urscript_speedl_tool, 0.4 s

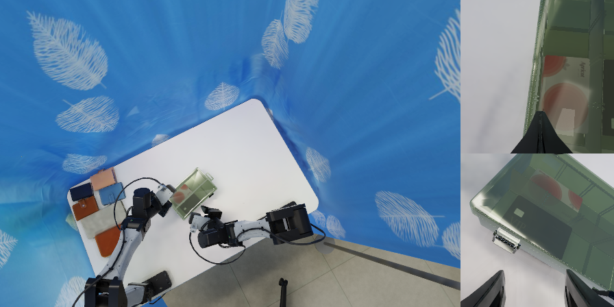R -133 1140 3, -59 67 44, 30 -33 90, 50. L -272 1132 79, 36 80 48, 78 2 -62, 0. Camera 1192, -1 97 23, 100 1 0

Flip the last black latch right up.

speedl(in_tool([-0.008, -0.081, 0.021, -0.28, 0.50, 0.79]), a=5) # right
rq_move(125) # right
speedl(in_tool([0.001, 0.000, 0.001, 0.00, 0.00, 0.00]), a=5) # left
rq_move(255) # left
